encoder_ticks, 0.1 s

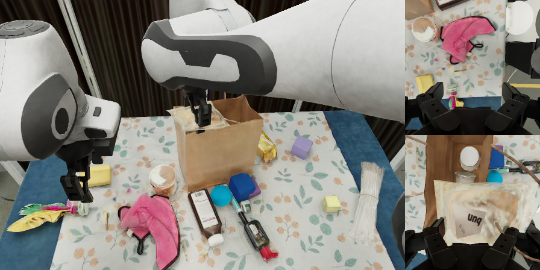R joints 22 5 8 -112 1 116 54, 493 50 295, -1 3 -100, -93 -36 0, 70. L joints 0 -40 1 -154 0 112 45, 325 253 290, -3 0 -100, -100 -1 3, 85. Camera -9 29 818, 65 0 -76, 0 -100 0
2300,2100,2143,779,2063,3369,2666,70,2043,1595,2058,297,2052,3326,2559,85

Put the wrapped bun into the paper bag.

2303,2129,2142,817,2037,3357,2690,70,2043,1595,2058,297,2052,3326,2559,85
